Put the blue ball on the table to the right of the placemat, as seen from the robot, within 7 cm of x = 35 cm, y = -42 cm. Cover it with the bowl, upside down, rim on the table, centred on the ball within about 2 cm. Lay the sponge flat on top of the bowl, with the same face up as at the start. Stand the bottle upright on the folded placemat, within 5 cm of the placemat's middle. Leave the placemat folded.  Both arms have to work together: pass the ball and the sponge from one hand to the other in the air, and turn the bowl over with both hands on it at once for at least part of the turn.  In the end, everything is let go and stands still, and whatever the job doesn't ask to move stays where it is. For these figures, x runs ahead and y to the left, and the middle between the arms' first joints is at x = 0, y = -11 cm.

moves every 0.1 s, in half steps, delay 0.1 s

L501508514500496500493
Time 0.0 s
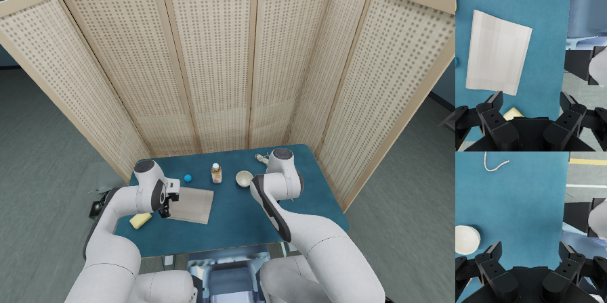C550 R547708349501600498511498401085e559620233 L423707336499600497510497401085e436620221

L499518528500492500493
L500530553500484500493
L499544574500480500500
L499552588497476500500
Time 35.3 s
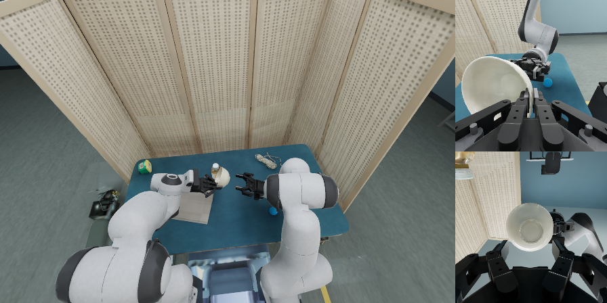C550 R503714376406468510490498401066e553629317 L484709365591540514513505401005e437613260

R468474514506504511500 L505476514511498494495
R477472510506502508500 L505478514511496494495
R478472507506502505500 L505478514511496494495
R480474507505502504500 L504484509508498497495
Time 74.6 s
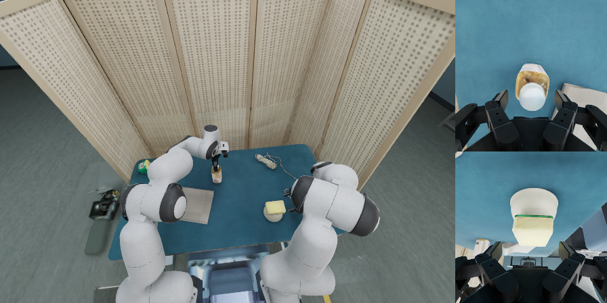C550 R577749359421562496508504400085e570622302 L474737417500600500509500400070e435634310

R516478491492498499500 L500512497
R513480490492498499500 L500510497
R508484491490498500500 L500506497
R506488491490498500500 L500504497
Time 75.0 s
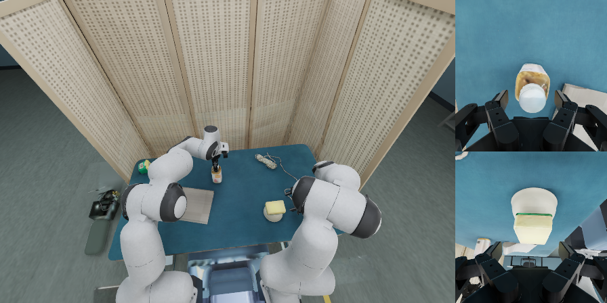C550 R579747359422562496508504400085e570621302 L474738417500600500509500400070e435635311

R506492491490498500500
R504494489490498500500
R504494489490498500500
R505496494493498500500
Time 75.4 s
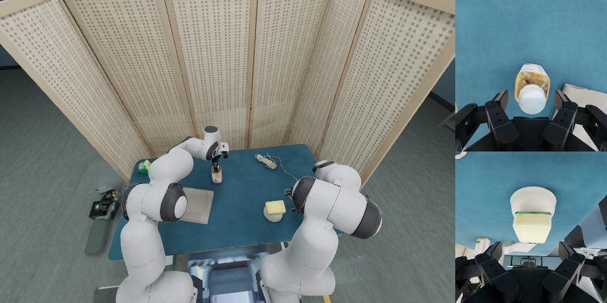C550 R579747358421562495509502400085e570621301 L474739417499600500510500400070e436635311

R505498496
hold
hold
hold
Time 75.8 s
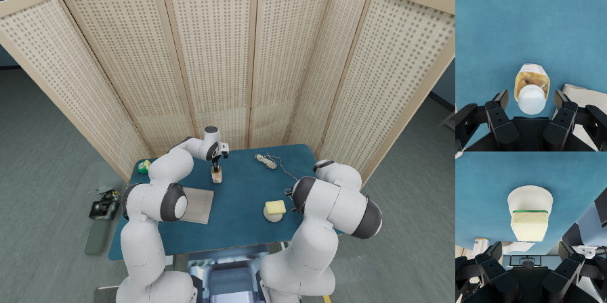C550 R579746358421561493509500400085e570621301 L474739417499600500510500400070e436635311

R500504500
R500504500
R500504500
R500504500
R500504500
R500504500
R500504500
R500504500
R500504500
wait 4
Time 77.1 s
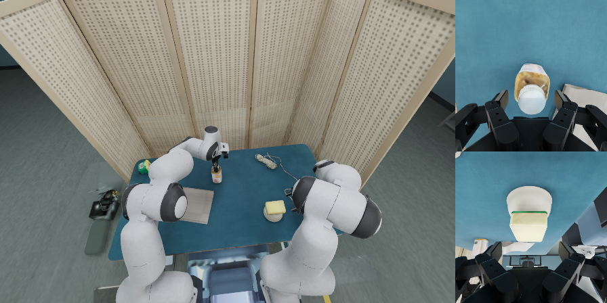C550 R579746357421561492509499400085e570621302 L474739417499600500510500400070e436635311

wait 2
L499498498500500500460
L499500498500500500460
L499500498499500498460
L499500498499500498460
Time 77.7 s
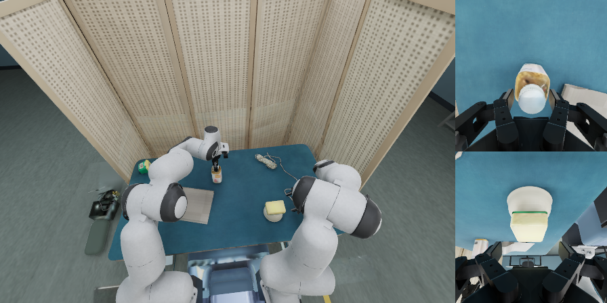C550 R580746357421561493509500400085e570621302 L474739417499600500510500400046e436635311

L499500498499500498462
L499500498499500498464
L499472498499500498464
L499444498499500498464
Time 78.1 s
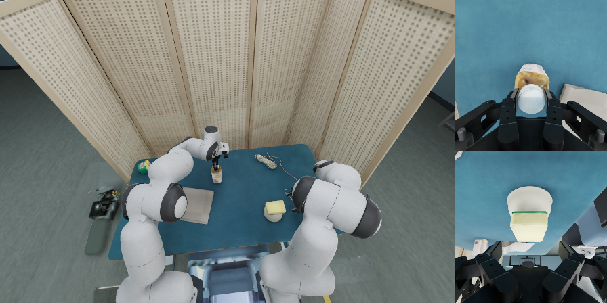C550 R580746357421561493509500400085e570621302 L474739417499600500510500400036e436634310

L480422477
L463400458
L451402439
L444414427
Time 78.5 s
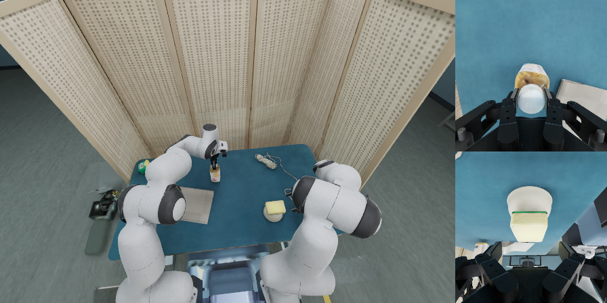C550 R580746357421561493509500400085e570621302 L470732415498600500511500401036e435631307

L444432420
L447446417
L450454418
L452458421
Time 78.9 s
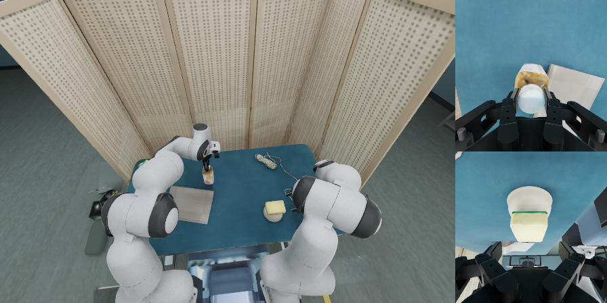C550 R580746357421561492509500400085e570621302 L460724405498600499511499401036e433623295

L452460424
L451460426504504495490
L451462429505504496490
L450464430505504496490
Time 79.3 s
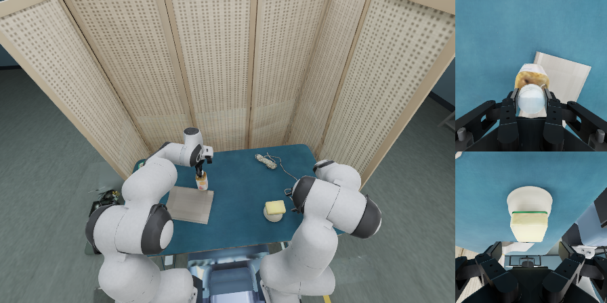C550 R579746357421561492509500400085e570622302 L452722394498600497511498401036e433618284

L448468432506502495490
L448470432505502494490
L449476433506504495490
L448480434506504495490
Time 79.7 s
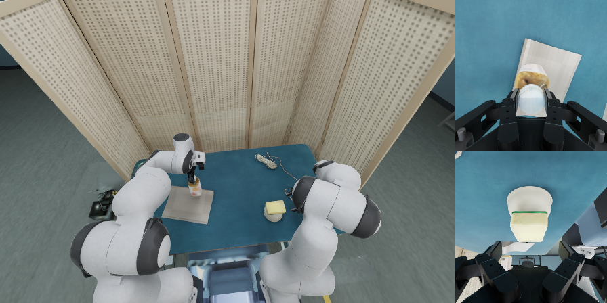C550 R579746357421561492509500400085e570622302 L442720383498600497511497401036e434615273

L452488436506504495490
L453494438506504495490
L456508443506504495490
L460518450506504495490
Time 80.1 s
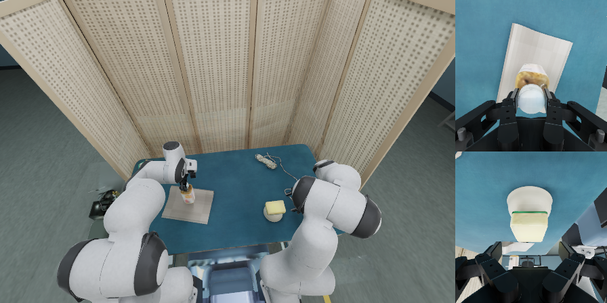C550 R579746357421561492509500400085e570622302 L433722372497600497511497401036e435613263

L475532467506504495490
L487536482506504495490
L498534497506504495490
L504514509506504495490
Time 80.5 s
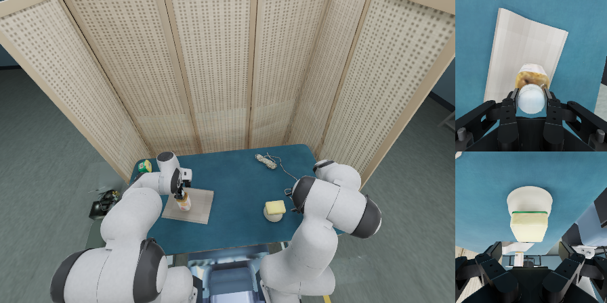C550 R579746357421561492509500400085e570622302 L427730364497600497511498401036e435613259

L506510518505504494490
L508508524505504494490
L508510527505504494490
L509512528504504495490
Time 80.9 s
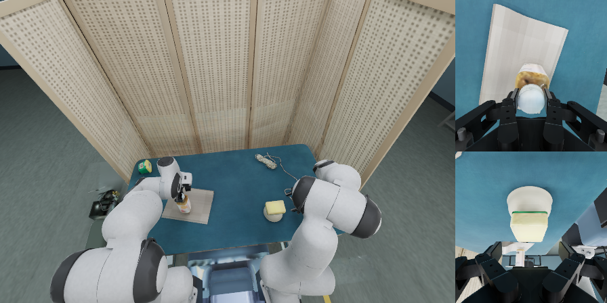C550 R579746357421561492509500400085e570622302 L427734362497600498511499401036e435613260

L509512528502504493490
L507514530502504493490
L509514531504502495490
L509512531504502495490
